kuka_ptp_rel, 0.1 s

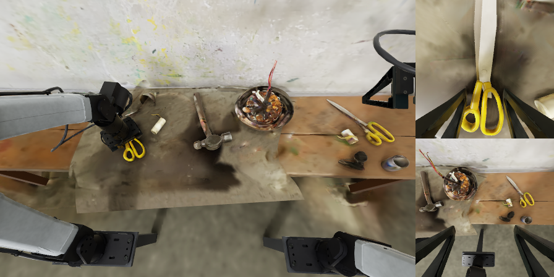R joints -12 78 97 -83 -7 -11, 281 -348 304, 46 3 -89, 2 -100 -3, 98. L joints -6 103 59 -38 -8 -44, 329 301 15, 15 13 -98, 63 -78 0, 61. Camera 55 0 546, 48 2 -88, 3 -100 -1

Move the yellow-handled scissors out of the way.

L: PTP_REL {A1 0.00, A2 0.00, A3 0.00, A4 0.04, A5 0.10, A6 0.02}
L: GRIP(20.4)
